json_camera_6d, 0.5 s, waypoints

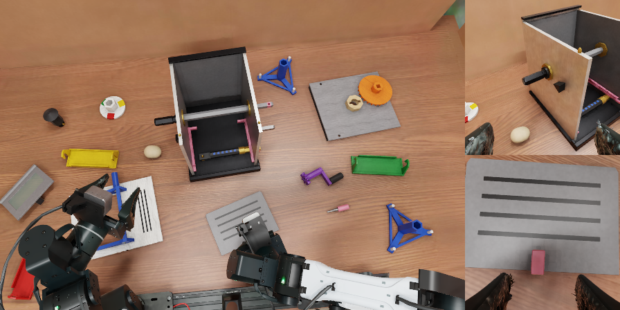R 55 217 859, -19 -14 97, 90 -42 11, 40. L -229 64 696, 37 -76 52, 92 38 -10, 69. Camera 947, -1 -34 -94
{"right": {"position": [0.055, 0.217, 0.859], "rotation": [-0.397, -0.894, -0.209, 0.899, -0.425, 0.108], "gripper": 0.040}, "left": {"position": [-0.229, 0.064, 0.696], "rotation": [0.121, -0.520, -0.845, 0.919, 0.380, -0.103], "gripper": 0.069}}

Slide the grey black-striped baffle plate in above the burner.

{"right": {"position": [0.056, 0.228, 0.858], "rotation": [-0.353, -0.915, -0.193, 0.916, -0.380, 0.126], "gripper": 0.040}, "left": {"position": [-0.229, 0.064, 0.696], "rotation": [0.120, -0.521, -0.845, 0.919, 0.381, -0.104], "gripper": 0.070}}
